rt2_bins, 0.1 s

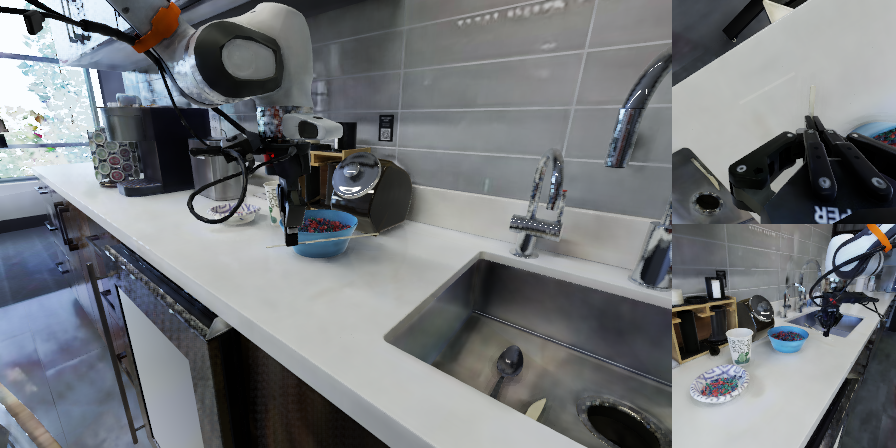R 430 -167 240, 0 0 -100, 64 77 0, 4. Camera 28 -503 437, 81 49 -31, 52 -85 0

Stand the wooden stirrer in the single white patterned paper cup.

0 134 137 132 130 130 120 255
